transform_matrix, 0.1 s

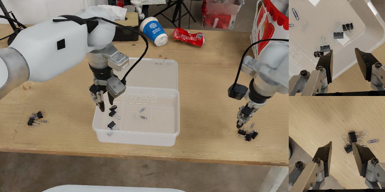R 591 -314 84, 8 3 -100, 76 -65 4, 34. L 618 117 110, -1 1 -100, -78 62 1, 34. Camera 8 -15 865, 66 1 -75, 4 -100 1
right matrix: 0.649 0.756 0.084 0.591 0.757 -0.653 0.032 -0.314 0.079 0.043 -0.996 0.084; gripper: 0.034
left matrix: -0.624 -0.781 -0.007 0.618 -0.781 0.624 0.007 0.117 -0.001 0.010 -1.000 0.110; gripper: 0.034

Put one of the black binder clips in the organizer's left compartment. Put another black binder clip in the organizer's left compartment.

right matrix: 0.658 0.752 0.049 0.592 0.752 -0.659 0.014 -0.348 0.043 0.028 -0.999 0.075; gripper: 0.035
left matrix: -0.575 -0.818 0.003 0.621 -0.818 0.575 -0.003 0.146 0.001 -0.004 -1.000 0.121
